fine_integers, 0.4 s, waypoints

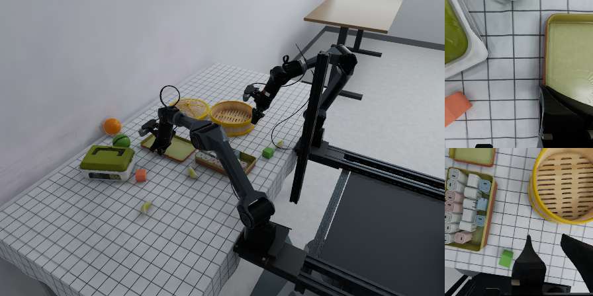R 220 -189 120, 32 5 -94, 15 -99 0, 53. L 522 101 18, 30 -1 -95, -4 -100 0, 2. Camera -213 932 875, 37 -70 -61, -88 -47 1
22041,-18900,12046,-30662,-2366,-5176,5274,52173,10123,1805,31002,-550,4839,211

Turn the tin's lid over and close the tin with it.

23025,-17671,12514,-30057,-2486,-6303,5364,52030,10159,5083,30942,-586,5000,0
